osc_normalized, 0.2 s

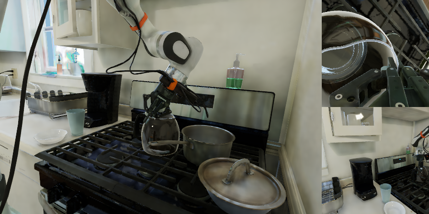R 470 -100 192, -35 39 -85, -53 67 52, 5. Camera -85 -459 389, 86 46 -21, 48 -87 4

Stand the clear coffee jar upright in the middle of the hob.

[-0.006, -0.008, -0.028, 0.002, 0.007, 0.001, 0.99]
